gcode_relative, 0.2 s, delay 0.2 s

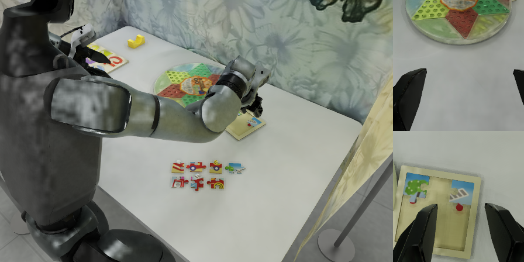R 411 -170 58, 54 -4 -84, -7 -100 0, 42. L 234 187 127, 65 -48 -58, -59 -81 1, 81. Camera -156 -451 579, 55 46 -70, 64 -77 0

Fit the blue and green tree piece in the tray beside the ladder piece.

T1 G91 G1 X-24.8 Y-9.2 Z-5.1 A0.3 B-0.1 C6.8 S43.0
T2 G91 G1 X0.0 Y0.0 Z0.0 A0.0 B0.0 C0.0 S81.7
